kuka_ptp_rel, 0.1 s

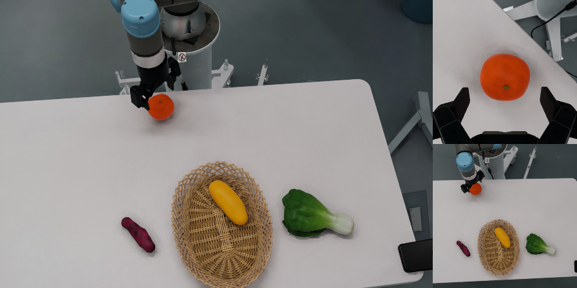R joints 127 -78 -139 -53 89 147, 341 91 70, 0 0 -100, -93 36 0, 87. Camera 850 452 970, -43 -16 -89, -38 92 2

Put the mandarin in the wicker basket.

PTP_REL {A1 0.02, A2 -0.67, A3 -0.48, A4 1.14, A5 0.00, A6 0.02}
